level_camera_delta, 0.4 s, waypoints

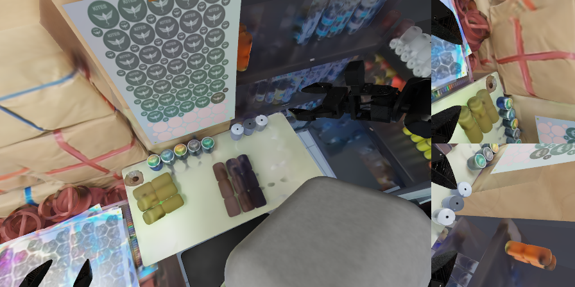R 269 589 440, -65 57 50, 58 -5 81, 92. L -388 638 -43, -3 56 83, 100 2 2, 92. Camera 866, 0 91 42, 100 0 0

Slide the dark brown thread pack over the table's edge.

R489542454494435473500
